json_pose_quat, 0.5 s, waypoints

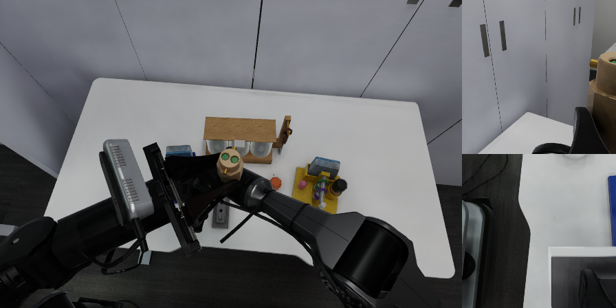R 250 137 188, -4 35 -94, 100 9 -1, 30. L 213 46 521, 52 -86 0, -86 -52 -1, 30. Camera 83 24 858, 42 4 -91, 9 -100 0
{"right": {"position": [0.250, 0.137, 0.188], "rotation": [0.137, -0.663, -0.727, -0.116], "gripper": 0.030}, "left": {"position": [0.213, 0.046, 0.521], "rotation": [0.345, 0.612, -0.351, 0.618], "gripper": 0.030}}

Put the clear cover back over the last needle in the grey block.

{"right": {"position": [0.283, 0.070, 0.195], "rotation": [0.127, -0.691, -0.702, -0.117], "gripper": 0.023}, "left": {"rotation": [0.345, 0.613, -0.352, 0.618], "gripper": 0.000}}
